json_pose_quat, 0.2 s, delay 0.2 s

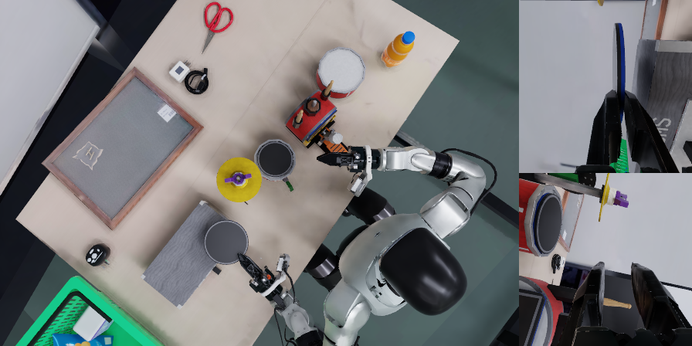R 258 -50 192, 66 75 -1, -19 18 96, 26. L 208 257 124, 100 4 8, 8 -3 -100, 6. Camera 257 149 1194, 7 -6 -100, -66 -75 0
{"right": {"position": [0.258, -0.050, 0.192], "rotation": [0.334, 0.160, 0.691, 0.620], "gripper": 0.026}, "left": {"position": [0.208, 0.257, 0.124], "rotation": [0.521, -0.496, 0.461, -0.519], "gripper": 0.006}}

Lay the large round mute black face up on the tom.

{"right": {"position": [0.257, -0.048, 0.191], "rotation": [0.333, 0.160, 0.690, 0.622]}, "left": {"position": [0.206, 0.149, 0.175], "rotation": [0.428, -0.303, 0.497, -0.691], "gripper": 0.000}}
